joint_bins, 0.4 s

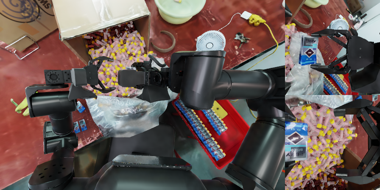R joints -86 -36 71 -130 -70 71 5, 393 46 264, 35 55 -76, 91 0 42, 67. L joints -11 29 1 -139 -6 40 -88, 389 116 279, 24 -84 -48, -91 -3 -41, 105. Camera 203 6 752, 20 0 -98, 2 -100 0

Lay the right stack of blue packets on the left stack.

128 128 128 128 128 128 128 133 126 128 124 128 125 129 128 255
